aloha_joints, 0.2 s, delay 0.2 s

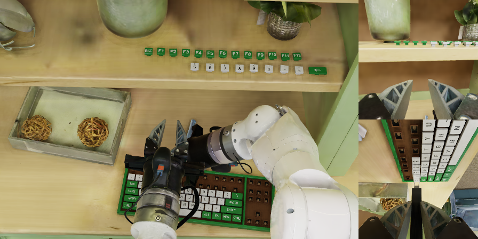R joints -162 85 95 -57 -53 21 -56, 564 2 116, 10 72 -68, -99 14 0, 15. L joints 58 -72 -36 -123 -47 34 67, 542 -15 312, 99 -11 -7, -11 -99 0, 22. Camera 9 -17 1196, 53 -1 -85, 0 -100 2
[1.020, -1.262, -0.634, -2.143, -0.827, 0.591, 1.175, 0.26, -2.834, 1.482, 1.652, -0.991, -0.929, 0.375, -0.975, 0.17]

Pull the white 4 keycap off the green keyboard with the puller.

[1.126, -1.111, -0.616, -2.200, -0.794, 0.486, 1.110, 0.26, -2.834, 1.482, 1.652, -0.991, -0.929, 0.375, -0.975, 0.00]
